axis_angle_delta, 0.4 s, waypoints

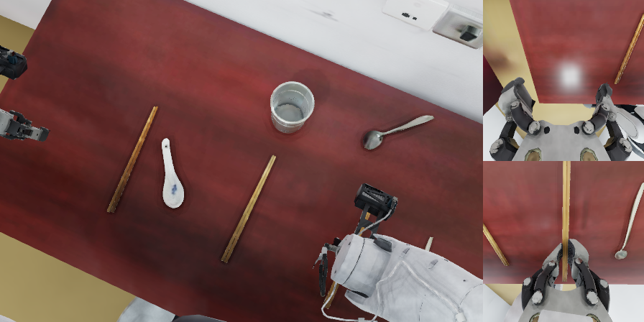R 350 -155 69, 21 -1 -98, -4 -100 0, 8. L 317 527 129, 21 0 -98, 0 -100 0, 120. Camera 217 19 1142, 19 8 -98, 39 -92 0

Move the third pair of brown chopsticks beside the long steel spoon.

right position: -0.3 -5.4 -1.1; rotation: -0.47 0.35 -0.81 0.6; gripper: 0.0
left position: 0.0 0.0 0.0; rotation: 0.80 -0.03 0.60 0.1; gripper: 12.0
